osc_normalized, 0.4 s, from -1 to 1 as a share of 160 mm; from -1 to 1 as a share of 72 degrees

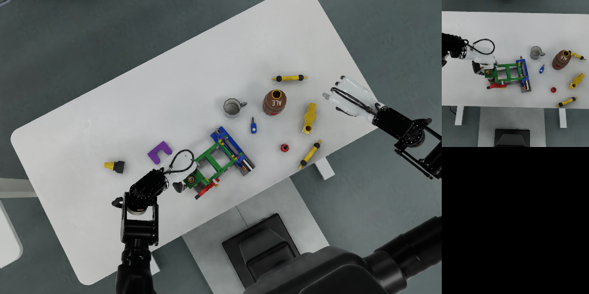R 408 -352 254, 4 38 -92, 93 33 18, 32, tips -67 131 180, -67 178 195, -65 125 143, -84 131 131, -103 137 120. L 418 117 144, -51 -12 -85, 49 -85 -18, 41, tips 38 108 195, 41 181 210, 45 124 155, 66 127 146, 87 134 139. Camera 343 54 1395, 9 -5 -99, -48 -88 0

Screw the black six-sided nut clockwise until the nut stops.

[0.000, 0.000, 0.000, 0.000, 0.000, 0.000, 0.20, 0.000, 0.000, 0.000, 0.000, 0.000, 0.000, 0.000, 0.000, 0.000, 0.000, 0.000, 0.000, 0.000, 0.000, 0.000, 0.001, 0.006, -0.005, 0.003, 0.003, 0.207, -0.02, 0.000, 0.000, 0.000, -0.001, 0.006, 0.000, 0.000, 0.000, 0.000, 0.000, 0.000, 0.000, 0.000, 0.000, 0.000]
